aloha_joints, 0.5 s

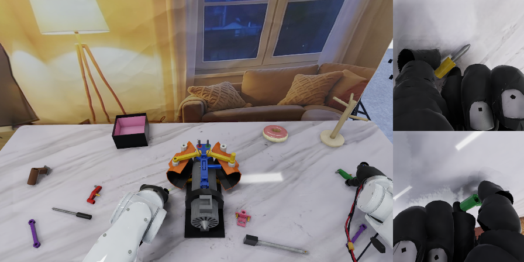R joints -66 -44 50 -50 -10 18 -10, 538 -549 17, 38 16 -91, -40 92 0, 34, tips -59 -108 191, -47 -152 202, -50 -116 104, -25 -109 113, -14 -106 108. L joints 89 -84 -66 -94 104 2 -51, 434 128 12, -5 -2 -100, 97 24 -6, 23, tips -19 121 207, -7 141 206, -23 116 122, -2 109 119, 11 106 111. Camera 88 -19 703, 71 2 -70, 1 -100 -2
[1.558, -1.458, -1.152, -1.640, 1.814, 0.039, -0.887, 0.24, -0.019, 0.121, 0.207, -0.007, 0.141, 0.206, -0.023, 0.116, 0.122, -0.002, 0.109, 0.119, 0.011, 0.106, 0.111, -1.149, -0.762, 0.874, -0.878, -0.170, 0.322, -0.171, 0.36, -0.059, -0.108, 0.191, -0.047, -0.152, 0.202, -0.050, -0.116, 0.104, -0.025, -0.109, 0.113, -0.014, -0.106, 0.108]

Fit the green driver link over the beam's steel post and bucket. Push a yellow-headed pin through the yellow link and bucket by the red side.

[1.547, -1.469, -1.146, -1.616, 1.816, 0.043, -0.877, 0.00, -0.014, 0.126, 0.204, -0.005, 0.133, 0.200, -0.023, 0.116, 0.122, -0.002, 0.109, 0.119, 0.011, 0.106, 0.111, -1.131, -0.773, 0.868, -0.865, -0.178, 0.326, -0.162, 0.00, -0.054, -0.113, 0.190, -0.042, -0.143, 0.198, -0.050, -0.116, 0.104, -0.025, -0.109, 0.113, -0.014, -0.106, 0.108]
